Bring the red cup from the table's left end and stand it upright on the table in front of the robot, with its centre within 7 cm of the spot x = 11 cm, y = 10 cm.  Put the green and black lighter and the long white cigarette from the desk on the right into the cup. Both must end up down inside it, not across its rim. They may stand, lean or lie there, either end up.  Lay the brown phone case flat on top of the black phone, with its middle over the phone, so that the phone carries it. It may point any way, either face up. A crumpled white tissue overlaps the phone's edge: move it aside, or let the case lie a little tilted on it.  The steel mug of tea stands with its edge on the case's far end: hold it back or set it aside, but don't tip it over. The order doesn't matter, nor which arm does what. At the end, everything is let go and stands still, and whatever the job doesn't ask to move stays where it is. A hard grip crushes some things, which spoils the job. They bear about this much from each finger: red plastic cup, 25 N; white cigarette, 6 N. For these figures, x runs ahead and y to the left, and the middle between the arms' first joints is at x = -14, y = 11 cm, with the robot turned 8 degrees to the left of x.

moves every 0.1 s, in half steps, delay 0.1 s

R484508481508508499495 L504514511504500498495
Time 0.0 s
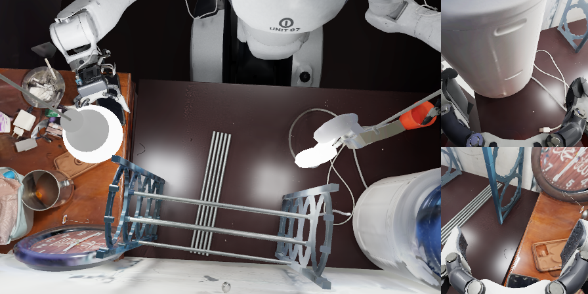C581 R427781310533526409406499466121e445795428 L652778300459524412409501542120e629802406

R469514462515516496495 L508526523511500496495
R447522433525524496491 L515546541519500492491e530472567
R432530414532532494491 L519556549524502488491e538460583
R425530402536534492491 L521576563532502487491
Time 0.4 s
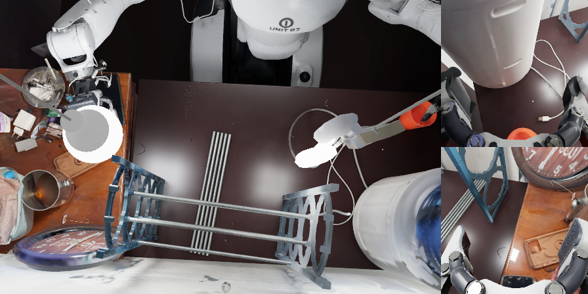C581 R416786299517541410402508485110e436791420 L654785307460536416410501543110e632798414

R423532398538536493491 L523582569532502487495
R420532396539536494491 L526584572534500485500e521452575
R419532398539536494491 L528580570534500485500e525444573
R419528405536534495491 L521572565530502487500
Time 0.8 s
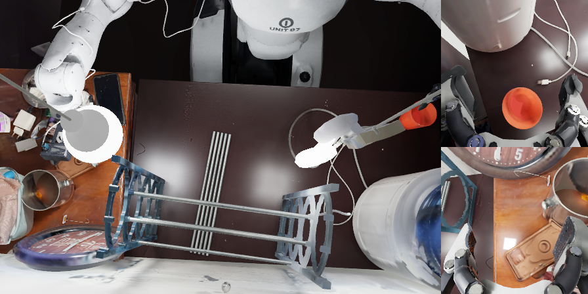C581 R400795279498564423402515515098e423779400 L659801320464557426410500543106e636790427

R422522410534534495491 L517562555524502491500
R441510429525526496492 L513546540518500493500e515460536
R458502439518520496500e522472389 L510534527514500495500e521456535
R483492462507510498500 L502518517510502497500
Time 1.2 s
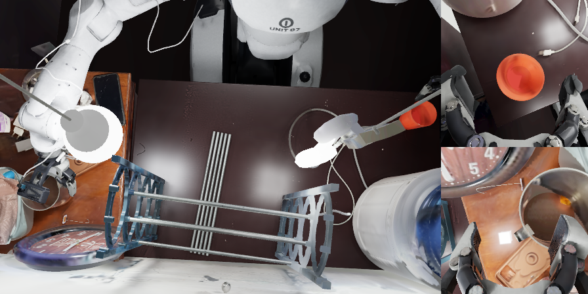C581 R388800266487578438407513535088e420770380 L662810328467568434410499544106e638784435

R495492486 L501508506
R498498499
hold
hold
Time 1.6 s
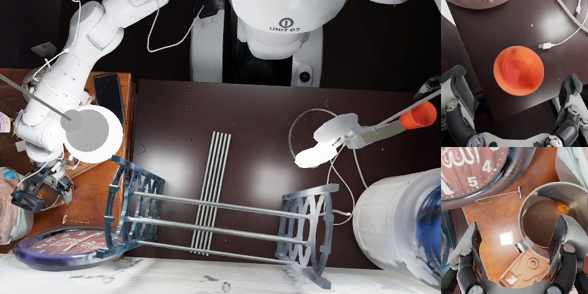C581 R388799265487578439408513536088e422768374 L662811329467569436410499545106e640781436

hold
R497518490501500498460
R494534481501500498460
R496544482500500500464
R498544489500500500483
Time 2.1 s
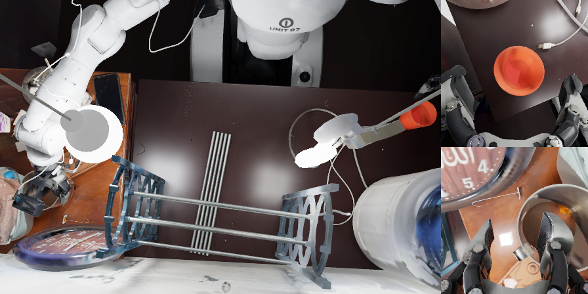C581 R387804262487578439408513536046e423769372 L662811329467569436410499545106e640781436

R500542497500500500493
R500538500
R499522502500500500460
R500508500500500500461
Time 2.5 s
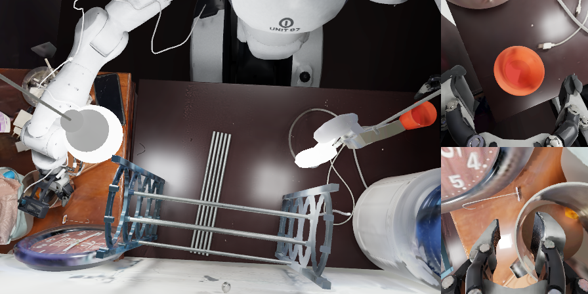C581 R387811262487578439408513536027e424771372 L662811329467569436410499545106e640781436

R500500500498500499474
R500500500498500499492
R500500500500500500492
R501500498500500500492
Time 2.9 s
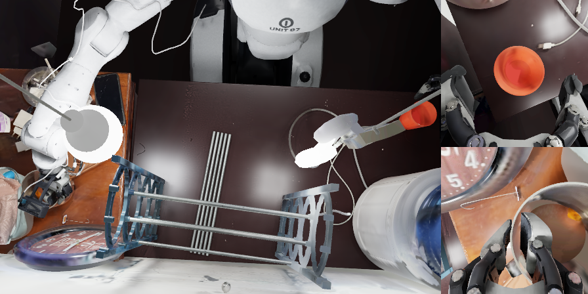C581 R387811262487578439408513536010e424771372 L662811329467569436410499545106e640781436

R511490498
R521480495
R525474493
R520474493
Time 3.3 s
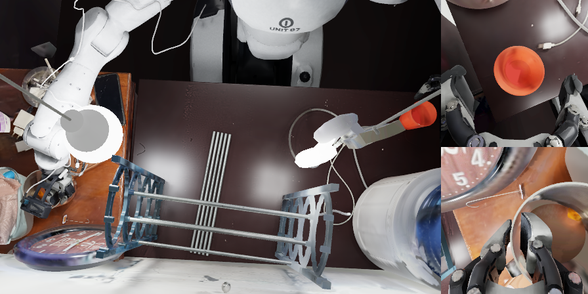C581 R390809261487579440408513537010e424771372 L662811329467569436410499545106e640781436

R511482496
R502488497
R498492499
R497492498
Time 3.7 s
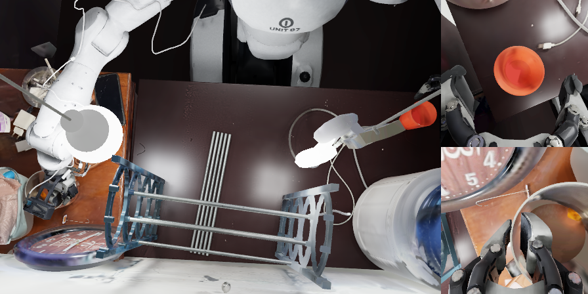C581 R391807261487579439408513536010e424771372 L662811329467569436410499545106e640781436

R497492498
R498494499
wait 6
R521498495497500498492 L497520498
R543498489494500498492 L492540494
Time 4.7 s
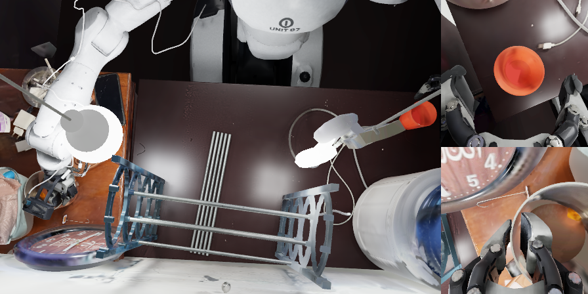C581 R392806261487578439408514537010e424772372 L662813329468570436410500544106e639782436

R564498485492498497492 L486556492
R574500485491498496492 L486562489e481514498
R570504487491498496492 L489552492e494500505
R564508488492498497492 L493544502
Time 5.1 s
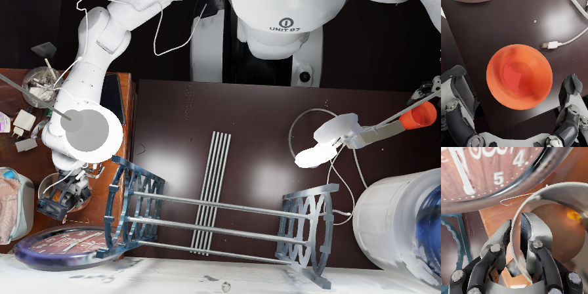C581 R404806258488574434408518536010e425775374 L660824327468569435410499544106e636786435

R543516492 L498524503500500500495
R526520495 L497508500499500502495e515478514
R514522498 L498498499499500502491e529464521
R515522496 L500504507503500500491
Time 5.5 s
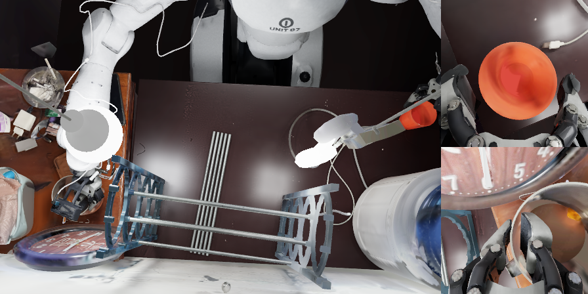C581 R410809257489573433409519536010e427778375 L660826326467568435410499544099e636784436

R510516497 L498504506503500500491
R506508499 L499502502501500498491e508488506
R503502500500500500529 L498498499500500500491e511488506
R503502500500500500529 L499500502500500500491
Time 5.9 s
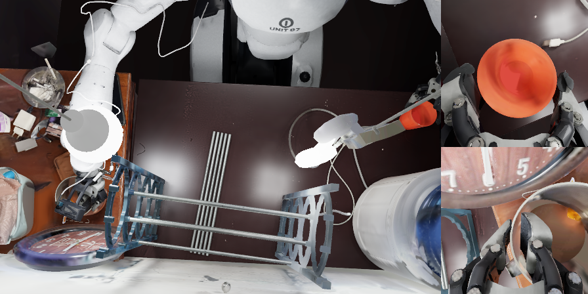C581 R411810257489573433408519535014e427778375 L660827327468569435410499544088e638782437

R503502500500500500523 L500500500500500500491
R501504498501500498506 L500500500500500500495
R500504500 L500500500500500500495
R502504501 L500500500500500500495
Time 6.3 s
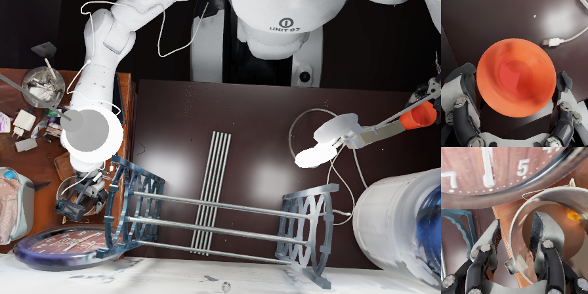C581 R411810256489573433409519536037e427778375 L660827327467569435410499544087e639781437

R504504501 L500500500500500500506
R503480500
R503456500
R497436525497506508500 Le524468511
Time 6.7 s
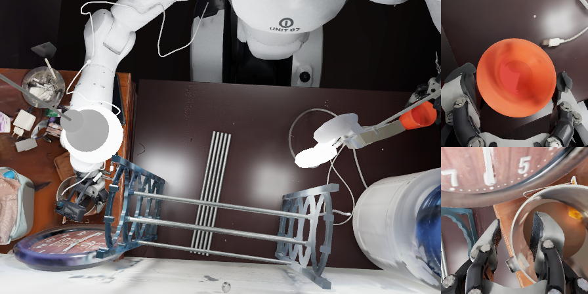C581 R412807257490574433409520535037e426778377 L660827327467569435410499544087e640780438

R493436552494514515500 Le532458514
R495466591492522524500 L501504506
R497494618494528528500e476506607
R497530625503534527513e488512593 Le527462507
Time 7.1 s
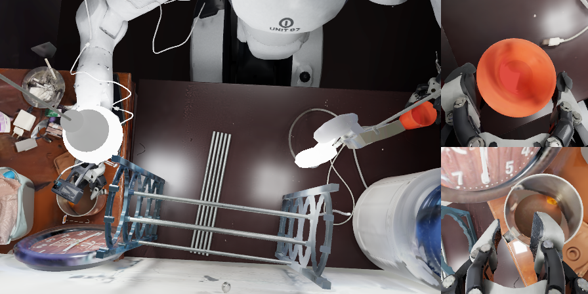C581 R410798272468567433414509550037e422777387 L660827327467569436410499544087e643775439

R496548619505540521513 Le534450511
R495568598512540511529 L499486504
R493580580515540504522 L499466502
R494584562514542495513e604616490 L501470496
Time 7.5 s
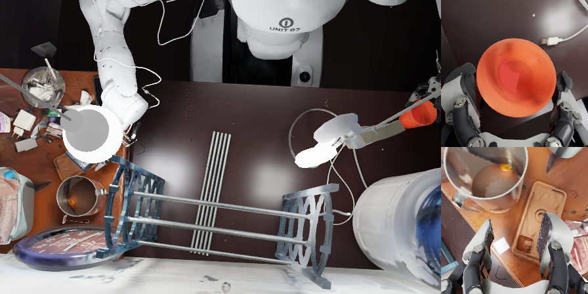C581 R407809293443566450431496573068e429786396 L660824328467569436410498544087e646770441

R495586554513542492500e606598494 L501488496e529456504
R498564536508530493526 L499496494e530452503
R500546527508522493526e686586451
R508528513503514490517e602536466 L497500498
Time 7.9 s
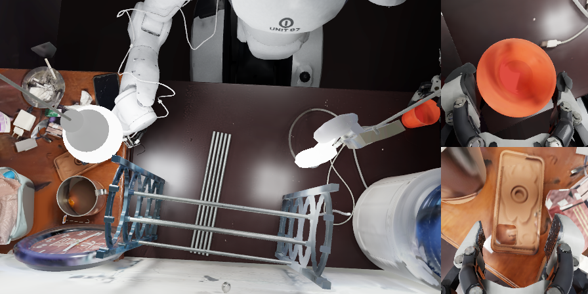C581 R406821302436569468448491585092e453805393 L660823328468570436410499544087e649766442

R502510504501506496500 L496498495
L498498496
hold
hold
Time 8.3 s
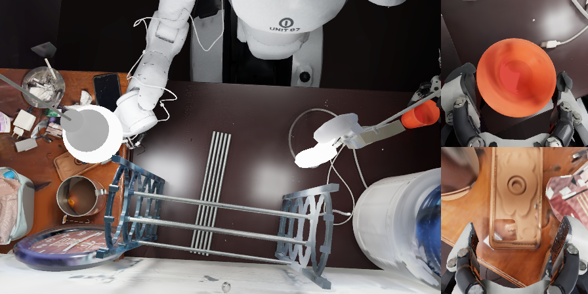C581 R406823302436571469450492586095e463808390 L660822327468569435410499544087e650764442

hold
hold
hold
R488518493 L478486503
R475538487 L458472506500502500500
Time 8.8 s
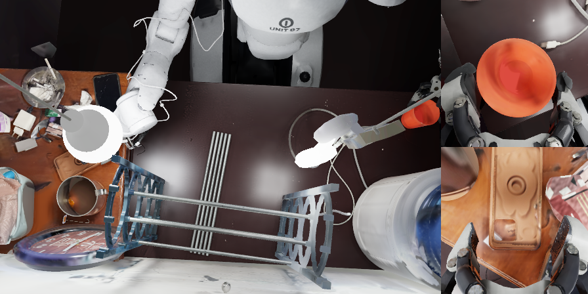C581 R405824301436570469450492586095e464809389 L658821327468569435410499544087e650763442

R482546494e539508491 L420474508499522502500
R493542500e550510493 L395482504499538502500
R504528501 L377490501498550503500e538476476
R502510501 L374494499496554502500e550474460
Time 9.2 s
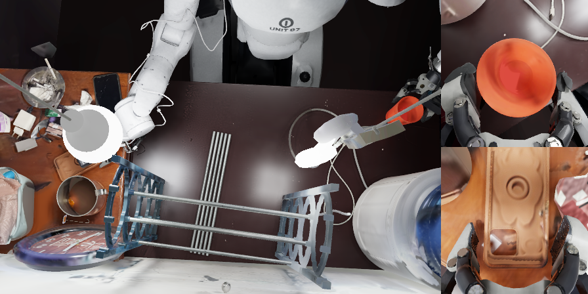C581 R403831301436571470450492586095e469810388 L639817327453567443422499563087e653761440

R500500500500500500464 L369500502499554502500
R500500500500500500464e523502492 L363498503499554504500
R500500500500500500473e528502489 L360496504498550503500
R501500498498500499473 L360496504498546503500e557478410
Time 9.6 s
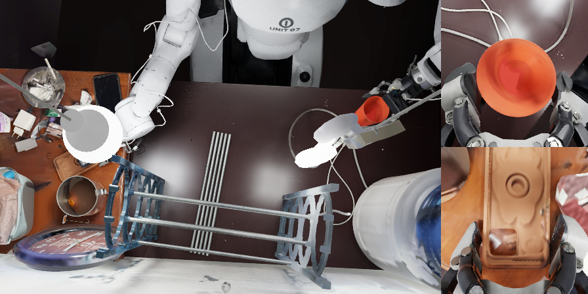C581 R403831301436571470450492586087e471810388 L612817328435566464450499587087e663757428

R501500498500500500473 L357496508498540503500e559470394
L360498514500538500500
R507482498 L358498517500532500500
R515462496e532498477 L361498516498530499500
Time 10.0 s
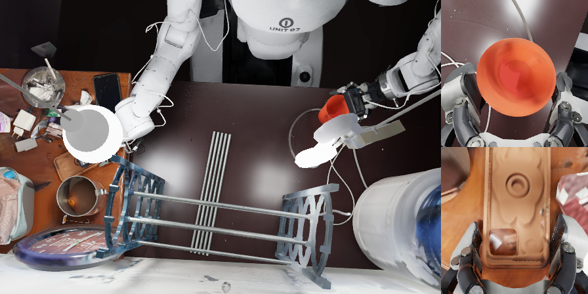C581 R403831301436571471451491586087e473810386 L583817329427565480472499596087e670756408

R516452492e540498470 L363500520500528497500e470606416
R518458493 L350498511498526499500e428680439
R508474496 L320492511498528503500e395700430
R502488497e535498483 L316492510495524504500e376672418
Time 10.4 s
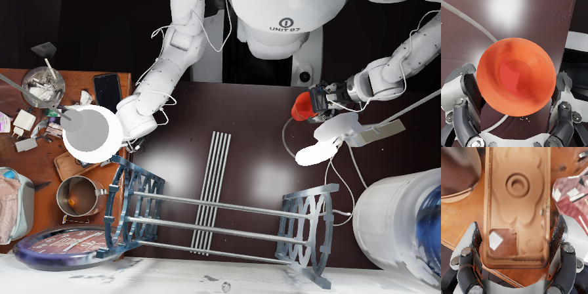C581 R406823300436571470450492586087e477809382 L558820332427568492487498599087e663771392

Re543496482 L338502507496514502500
L357516508500506497500
L378518509
L397518508501502498500
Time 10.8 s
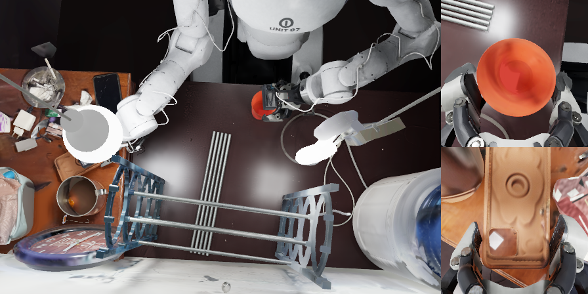C581 R406823300436571470450492586087e482809380 L529822334427568495493499600087e642794380

Re540494483 L439526505e438530494
Re548492479 L466528505e465518507
R504502498 L490520503
L496508502
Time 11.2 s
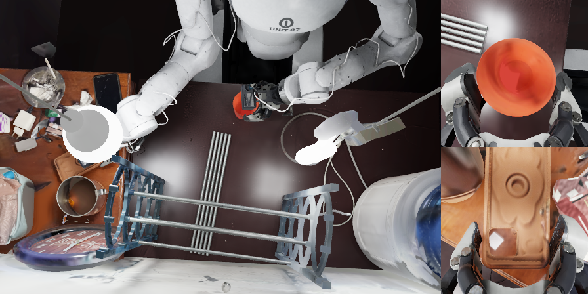C581 R406823300436571470451492587087e486808378 L521827335428569496493499600087e632799379

hold
hold
hold
hold
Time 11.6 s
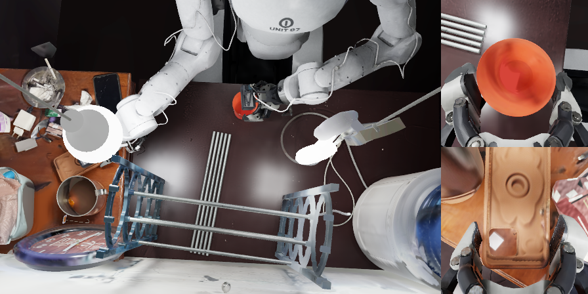C581 R406823300436571470450492586087e486808377 L521827335428569496493499600087e632800379

hold
hold
hold
hold
R506490522500490500490 L500500500500500500516
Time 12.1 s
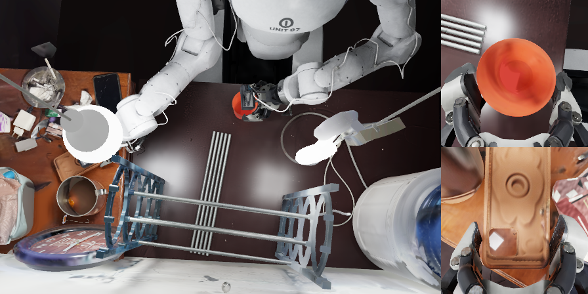C581 R406823300436571470450492586087e487809379 L520827335428569496493499600087e632800379

R512482544500480500490 L500500500500500500516
R515476574500468500490 L500500500500500500512
R518476590500458500490e520516590
R510482594499454502490e514512595
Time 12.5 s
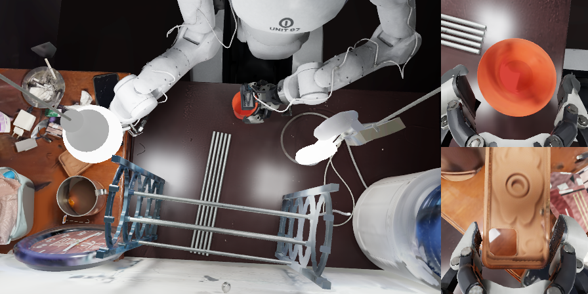C581 R410818310446571455431492572087e487811390 L520827335428569496493499600102e632800379

R509494589499452502490
R504500585502452501490 L517482500
R501500583503452502490 L534464501
R499502579502452504490 L569448501497500508500
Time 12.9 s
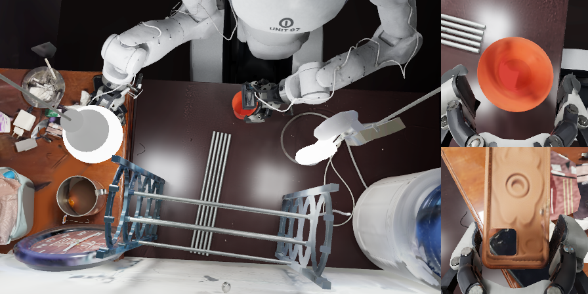C581 R413818324467570437409494541087e485811410 L523823335428569497494498600102e637797381

R498504580502452504490e440472625 L591442505497498518500
R500504580503452502490e426456637 L618452508496494529500
R500510584508450503490 L630462512495494536500
R500512580506450502490 L630478517498494533500e606376616
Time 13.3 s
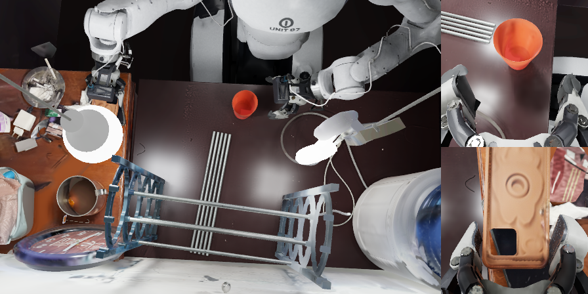C581 R415818338492569429400493504087e475804431 L543811336414550493492500600102e655784393

R500512577504452501490e440424605 L620480517499494529500e571380595
R500530564503466500490e464434585 L590488512502494521500
R500554557506478502490 L566498509500496513500
R502552531503490500490 L531502505501498506500
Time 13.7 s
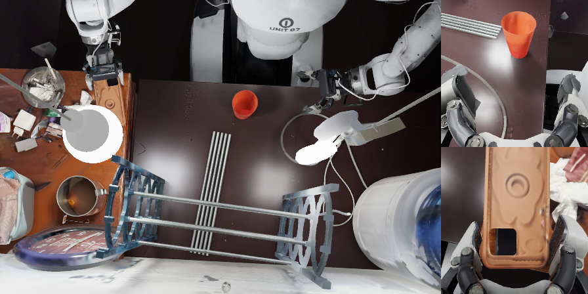C581 R415822350509570429403491478087e467794446 L561807338406534490489501599102e668766407

R505542514e498476526 L513506502e516468489
R504524505 Le516474482
R502510504 L502504504
hold
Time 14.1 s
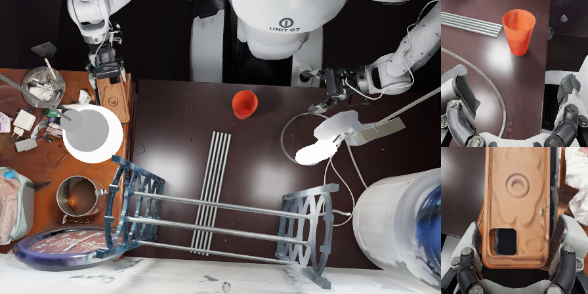C581 R415828351511570430403492477087e467791449 L563807339406534489489500599102e669761407

hold
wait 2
R503500500500500500514
R503500500500500500506
hold
